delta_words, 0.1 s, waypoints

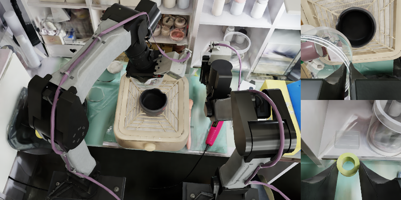R 209 755 606, 8 23 97, 100 -3 -8, 32. L -17 656 477, 35 94 1, -26 11 -96, 4. Camera 863, 0 85 53, 100 0 0

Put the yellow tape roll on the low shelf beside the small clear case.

R left 2 up 20 away 7 tipaway 4 tipleft 1 close 32 L right 0 tipaway 0 close 4
